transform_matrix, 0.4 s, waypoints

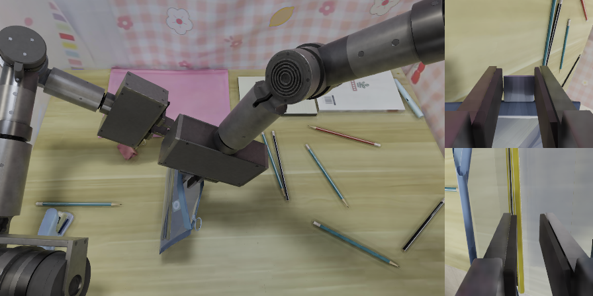R 408 132 113, -2 46 -89, -10 -89 -45, 12. L 533 148 85, -7 -81 -58, 15 -58 80, 17. Camera 212 81 586, 49 -4 -87, -4 -100 2
right matrix: 0.994 -0.105 -0.020 0.408 -0.084 -0.886 0.456 0.132 -0.065 -0.451 -0.890 0.113; gripper: 0.012
left matrix: 0.986 0.151 -0.075 0.533 0.028 -0.583 -0.812 0.148 -0.166 0.798 -0.579 0.085; gripper: 0.017

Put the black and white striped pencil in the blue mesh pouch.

right matrix: 0.994 -0.107 -0.016 0.427 -0.088 -0.892 0.443 0.114 -0.062 -0.439 -0.896 0.137; gripper: 0.011
left matrix: 0.986 0.149 -0.075 0.533 0.026 -0.582 -0.813 0.148 -0.165 0.799 -0.578 0.085; gripper: 0.000
